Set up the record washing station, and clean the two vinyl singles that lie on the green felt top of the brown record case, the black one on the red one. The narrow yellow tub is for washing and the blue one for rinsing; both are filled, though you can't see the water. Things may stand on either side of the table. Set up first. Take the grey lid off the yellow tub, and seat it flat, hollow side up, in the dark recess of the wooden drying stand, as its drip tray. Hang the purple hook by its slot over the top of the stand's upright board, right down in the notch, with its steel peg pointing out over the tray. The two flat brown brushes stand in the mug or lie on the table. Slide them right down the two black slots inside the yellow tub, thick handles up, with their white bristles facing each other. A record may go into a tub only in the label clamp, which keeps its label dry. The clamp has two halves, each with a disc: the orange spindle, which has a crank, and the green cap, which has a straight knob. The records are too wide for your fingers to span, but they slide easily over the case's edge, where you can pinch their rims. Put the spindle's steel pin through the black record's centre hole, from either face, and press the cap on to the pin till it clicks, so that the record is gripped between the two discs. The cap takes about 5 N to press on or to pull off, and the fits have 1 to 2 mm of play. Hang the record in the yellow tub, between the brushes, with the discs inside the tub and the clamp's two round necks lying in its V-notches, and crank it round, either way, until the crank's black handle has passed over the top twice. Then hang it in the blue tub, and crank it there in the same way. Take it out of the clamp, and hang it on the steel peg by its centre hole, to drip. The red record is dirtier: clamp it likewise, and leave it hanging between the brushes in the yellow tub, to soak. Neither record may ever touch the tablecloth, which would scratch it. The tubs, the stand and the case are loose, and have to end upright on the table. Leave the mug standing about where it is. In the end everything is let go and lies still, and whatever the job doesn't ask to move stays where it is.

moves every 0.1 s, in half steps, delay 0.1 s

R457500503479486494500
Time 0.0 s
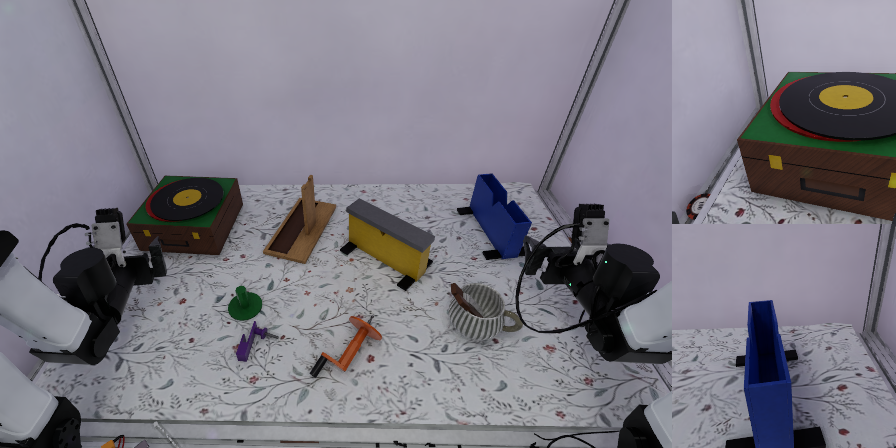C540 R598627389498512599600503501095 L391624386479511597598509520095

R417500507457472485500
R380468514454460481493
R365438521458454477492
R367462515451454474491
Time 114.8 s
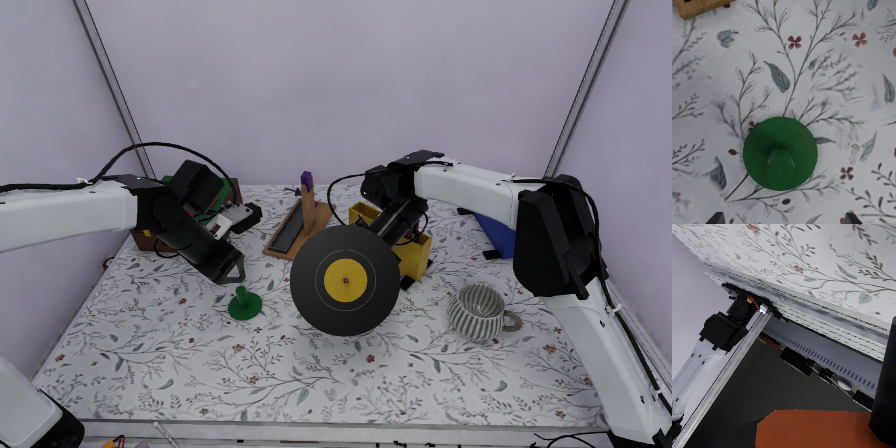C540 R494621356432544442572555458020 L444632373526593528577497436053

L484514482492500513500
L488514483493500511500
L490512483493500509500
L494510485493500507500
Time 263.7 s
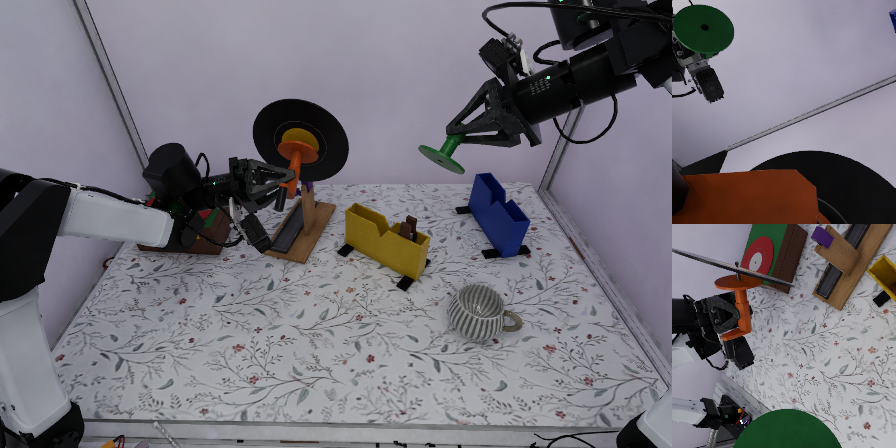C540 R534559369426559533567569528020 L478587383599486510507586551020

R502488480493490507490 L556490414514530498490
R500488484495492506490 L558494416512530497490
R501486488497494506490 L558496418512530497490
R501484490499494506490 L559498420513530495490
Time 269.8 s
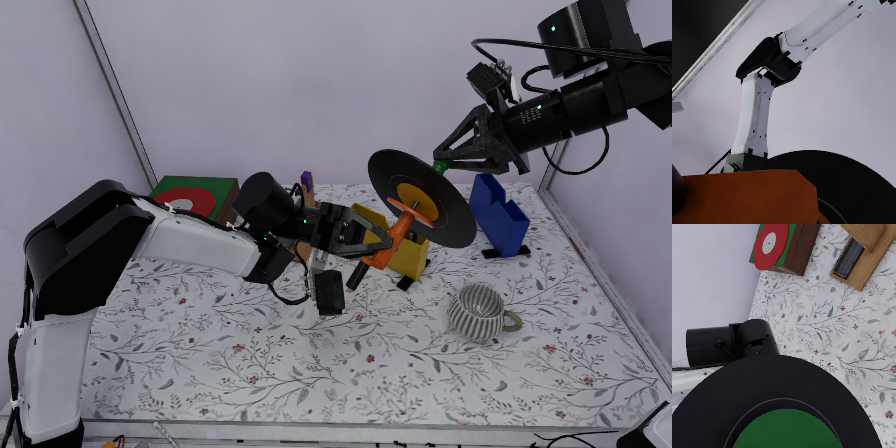C540 R528564360423557529563572529020 L514585341585481451545574551020

R493510495
R493504495
R494502495
R494500495
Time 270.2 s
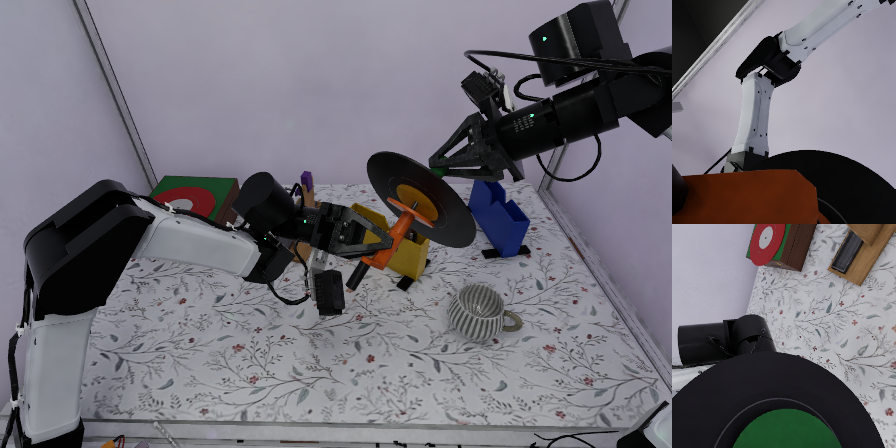C540 R527567359423557528564572528020 L514585341585481451545574551020

R494502495
R495504493
R493506493
R493508493
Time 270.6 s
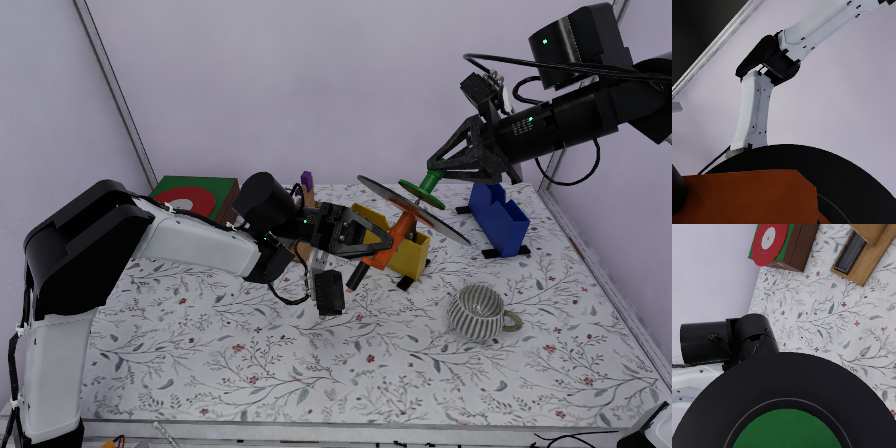C540 R526567358423557529563572529020 L514585341585481451545574550020

R493506495
R496502498
hold
hold
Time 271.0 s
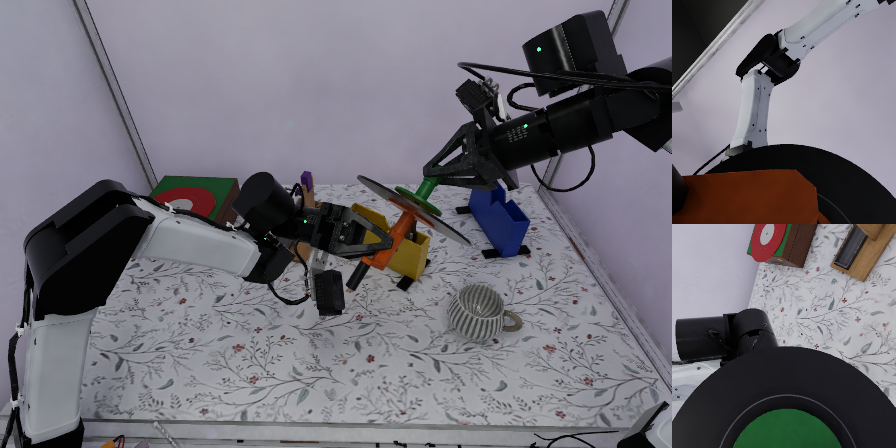C540 R525568357423557528564572528020 L514585341585481451545574550020

R500496502
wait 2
R498504496498498500490
R495510489496498500490
R491530471486494496490 L500478518501490492490
R487550452477488491490 L500458538500478486490
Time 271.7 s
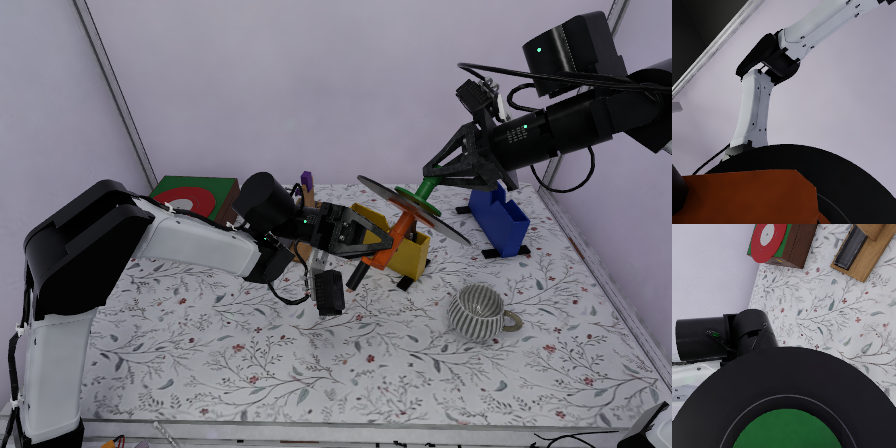C540 R525569356423557528564572528020 L514585341585481451545574550020

R486564442469484488490 L499442548498472480490
R482584428460478483490 L497426558499468476490
R487576436461480486490 L498428554499470478490
R487574436461480486490 L496428554499470476490
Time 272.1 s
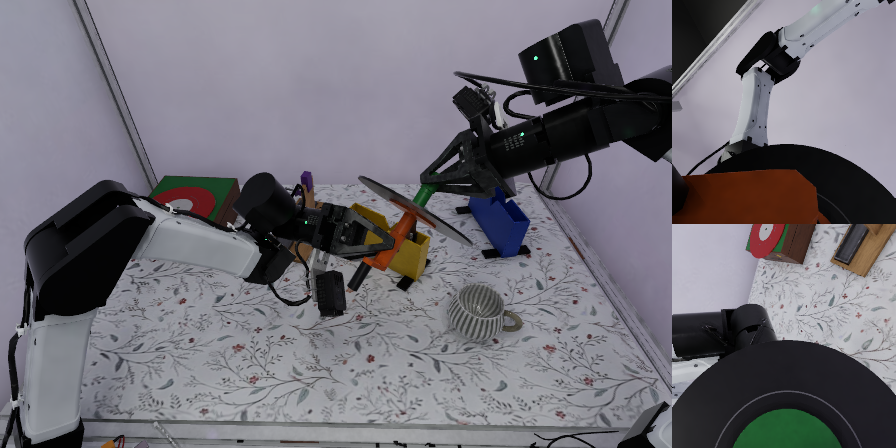C540 R524570355423557528564572528020 L515585341586481452545574550020

R487572440463482486490 L496430550501472478490
R484570444465482486490 L495432546502474478490
R489554458471486489490 L496446536502480482490
R493542469477490491490 L497456526502486486490
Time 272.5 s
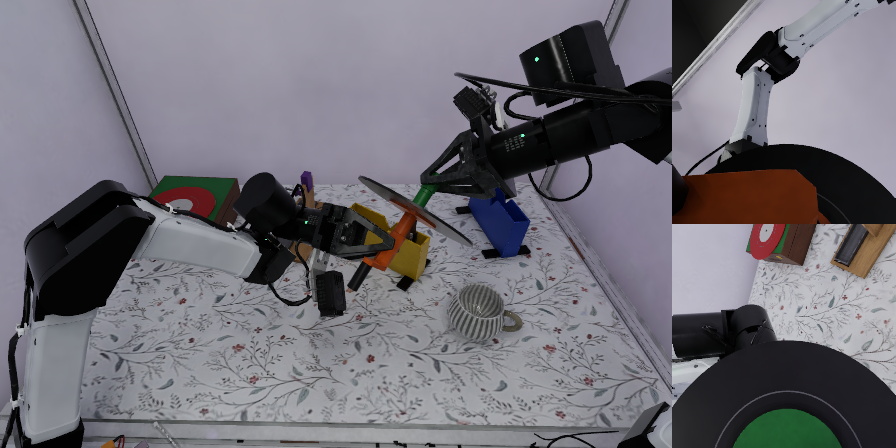C540 R524570355423557528564572529020 L515585341586481452545574550020

R494532479483492494490 L498464520501488488490
R498524486485494494490 L496472516503492490490
R497520490487494494490 L496474514503492492490
R499514494490496497490 L497478510503494494490
R500510498492498497490 L497484508503496494490
R500506500494498497490 L497486506502498496490
R502500504496500500490 L498490504502498498490
R503496508 L496494504502500498490
R505492513500502500490 L496498502502502500490
R505492513 L496498502
R503492510 L496498502
R501492510 L496500502
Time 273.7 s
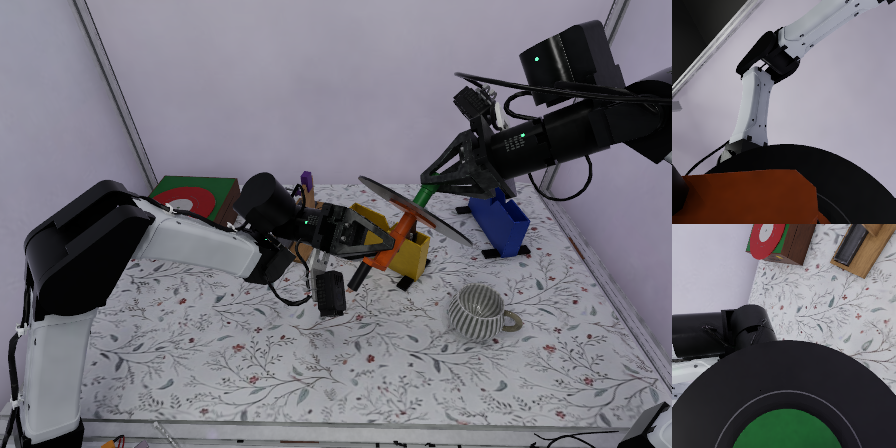C540 R524570355423557528564572528020 L515585341586481452545574550020

R501492510 L496500502
R501492510 L496498502
R503492510 L496498502
R501492508
R501492508
R501492506
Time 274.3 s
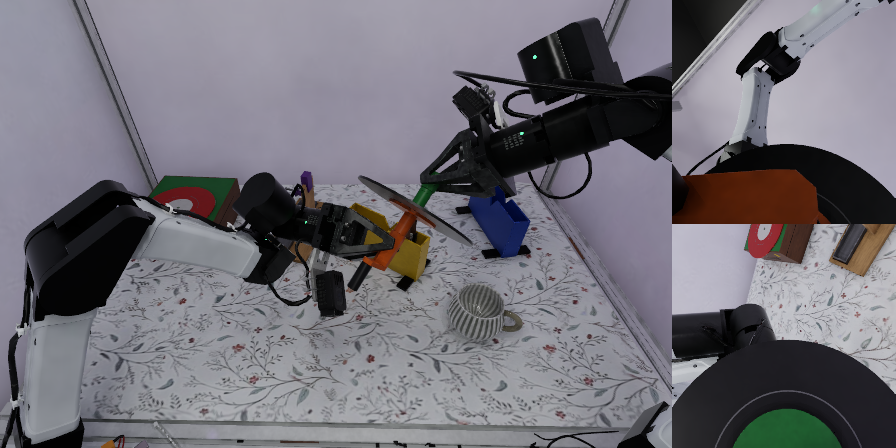C540 R524570355424558528564571528020 L515585341586481452545574550020

R501494506
R501494506
R502494504
R502494504
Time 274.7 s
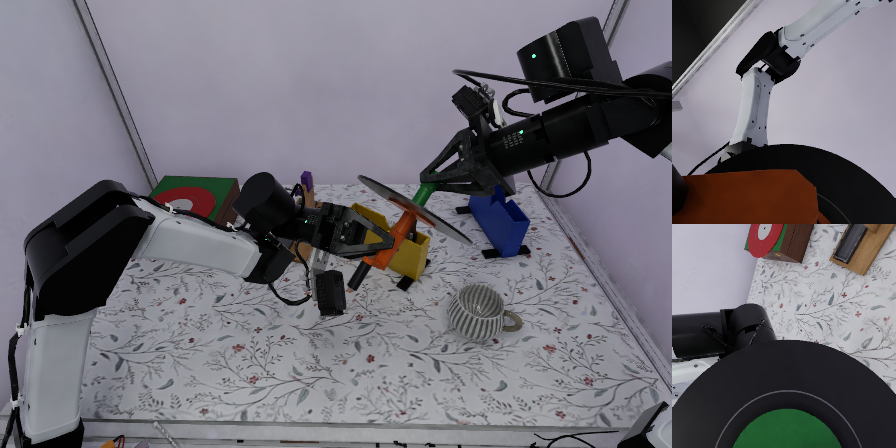C540 R524570355423558527564572527020 L515585341586481452545574551020

R502494504
R502496504
R502496504
R500496504
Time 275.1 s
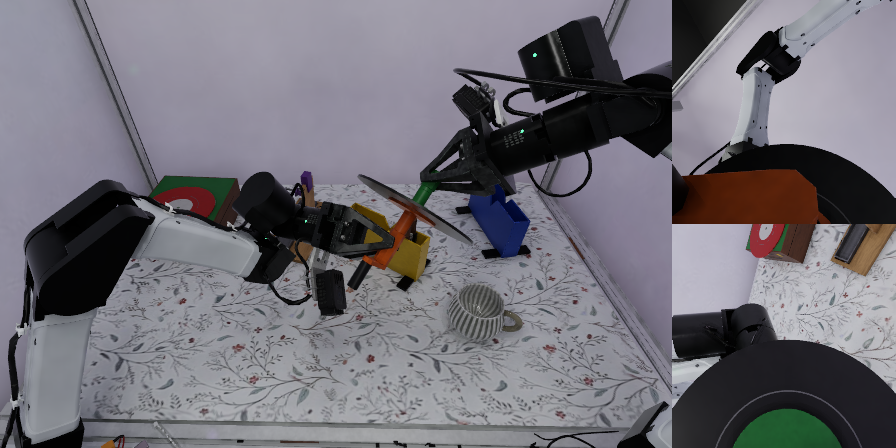C540 R524570355423558527564572528020 L515585341586481452545573551020

R502498504
R502498504
hold
hold
R497506494 L504498498
